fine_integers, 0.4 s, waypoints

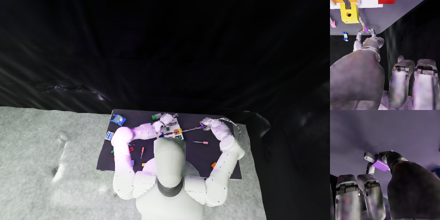R 571 -299 38, 3 4 -100, -96 -29 -4, 18, tips -37 -82 196, -34 -106 195, -18 -75 99, 1 -78 91, 19 -87 80. L 569 -38 152, 44 -58 -68, 78 -13 62, 49, tips -48 68 199, -48 128 200, -17 75 101, 3 76 93, 21 82 84. Camera -86 36 1324, 53 2 -85, 8 -100 2
57088,-29919,3831,-24850,18479,8,1793,-3681,-8190,19646,-3397,-10596,19533,-1756,-7465,9888,112,-7829,9054,1933,-8685,8012,56861,-3819,15187,19036,13322,428,4939,-4782,6806,19934,-4750,12793,20049,-1658,7480,10082,284,7553,9271,2060,8247,8411

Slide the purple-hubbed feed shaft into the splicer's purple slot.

52861,-17266,3826,-24862,18534,-35,939,-3710,-8107,19688,-3402,-10605,19537,-1756,-7465,9888,112,-7829,9054,1933,-8685,8012,56880,-3804,15193,19038,13333,437,5033,-4767,6839,19929,-4751,12795,20049,-1658,7480,10082,284,7553,9271,2060,8247,8411
